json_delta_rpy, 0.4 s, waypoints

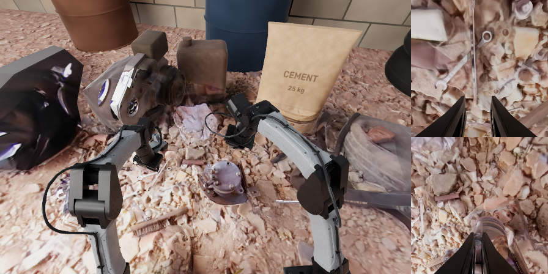R 426 -76 219, 26 20 -94, -28 -92 -27, 10. L 412 251 114, 8 -4 -100, -47 -88 0, 30. Camera -51 41 850, 64 -2 -77, -5 -100 -2

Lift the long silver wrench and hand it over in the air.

{"right": {"position": {"x": 79.6, "y": -52.6, "z": -74.2}, "rotation": {"roll": -8.9, "pitch": -15.6, "yaw": 18.9}, "grip": 0.00}, "left": {"position": {"x": -5.7, "y": 10.6, "z": -7.4}, "rotation": {"roll": 1.9, "pitch": 3.4, "yaw": -0.2}, "grip": 0.31}}
